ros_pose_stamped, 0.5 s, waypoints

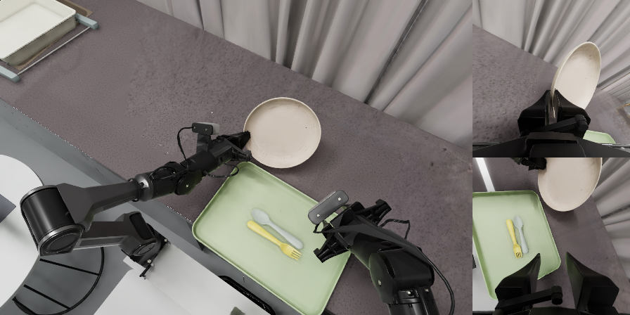R 251 -83 185, 44 37 -82, 88 -33 33, 44. L 342 199 117, 93 -20 -31, -2 -87 49, 5. Camera -14 -10 802, 38 26 -89, 55 -83 0
right_pose: {position: {x: 0.2509, y: -0.0831, z: 0.1850}, orientation: {x: -0.759, y: -0.577, z: -0.303, w: 0.015}}
right_gripper: {position: 0.0443}
left_pose: {position: {x: 0.3421, y: 0.1990, z: 0.1174}, orientation: {x: 0.797, y: 0.135, z: 0.548, w: 0.217}}
left_gripper: {position: 0.0054}

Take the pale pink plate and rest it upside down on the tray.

right_pose: {position: {x: 0.2925, y: -0.0429, z: 0.2373}, orientation: {x: -0.642, y: -0.661, z: -0.387, w: 0.019}}
right_gripper: {position: 0.0494}
left_pose: {position: {x: 0.3401, y: 0.1605, z: 0.1503}, orientation: {x: 0.727, y: -0.028, z: 0.674, w: 0.128}}
left_gripper: {position: 0.0000}
